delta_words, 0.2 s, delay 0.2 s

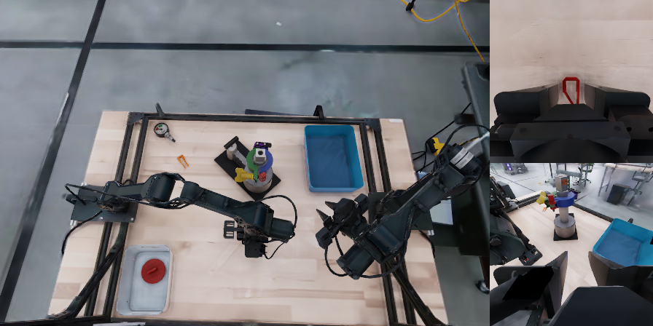R 234 845 246, -51 57 64, 77 -2 63, 31. L 30 1018 207, -1 100 2, 100 2 -4, 27. Camera 1031, 1 91 42, 100 -1 0

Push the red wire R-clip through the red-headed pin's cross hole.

R right 0 tipaway 5 ccw 6 tipright 7 open 1 L left 2 up 17 tipaway 0 close 1
